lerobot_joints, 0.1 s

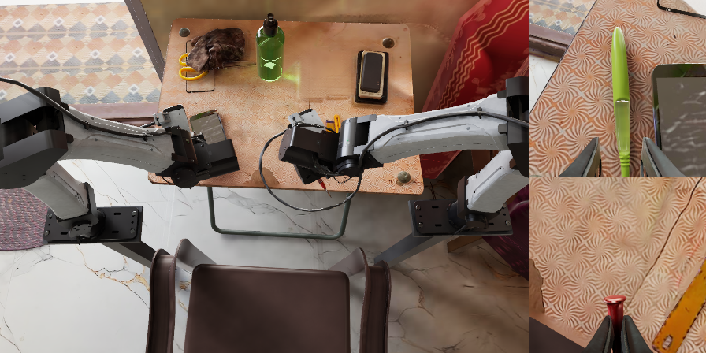R joints 79 96 59 -36 19 50, 121 -71 62, 38 20 -90, 44 -90 -1, 8. L joints -74 95 43 -40 -45 -93, 179 207 39, 67 21 -71, 31 -95 1, 26. Camera -219 15 886, 34 1 -94, -2 -100 -2
{"right_j1.pos": 79.0, "right_j2.pos": 95.9, "right_j3.pos": 58.7, "right_j4.pos": -36.1, "right_j5.pos": 19.4, "right_j6.pos": 50.0, "right_grip.pos": 8, "left_j1.pos": -74.4, "left_j2.pos": 94.5, "left_j3.pos": 43.1, "left_j4.pos": -40.1, "left_j5.pos": -45.2, "left_j6.pos": -93.1, "left_grip.pos": 27}

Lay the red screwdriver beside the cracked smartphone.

{"right_j1.pos": 76.4, "right_j2.pos": 102.4, "right_j3.pos": 68.0, "right_j4.pos": -40.3, "right_j5.pos": 19.0, "right_j6.pos": 48.9, "right_grip.pos": 3, "left_j1.pos": -74.0, "left_j2.pos": 87.1, "left_j3.pos": 42.9, "left_j4.pos": -47.3, "left_j5.pos": -45.1, "left_j6.pos": -92.2, "left_grip.pos": 27}
